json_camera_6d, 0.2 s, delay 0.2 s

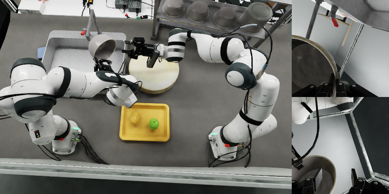R -117 -278 975, -91 -2 -41, 35 -59 -73, 60. L -298 -222 1048, -65 -74 17, -73 67 15, 8. Camera 1220, 1 -35 -94
{"right": {"position": [-0.117, -0.278, 0.975], "rotation": [0.230, 0.804, -0.549, 0.345, -0.594, -0.726], "gripper": 0.060}, "left": {"position": [-0.298, -0.222, 1.048], "rotation": [0.226, 0.026, 0.974, -0.730, 0.667, 0.151], "gripper": 0.008}}

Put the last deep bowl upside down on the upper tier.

{"right": {"position": [-0.169, -0.299, 0.969], "rotation": [0.235, 0.791, -0.565, 0.338, -0.611, -0.715], "gripper": 0.060}, "left": {"position": [-0.296, -0.230, 1.038], "rotation": [0.217, -0.009, 0.976, -0.762, 0.624, 0.175], "gripper": 0.000}}
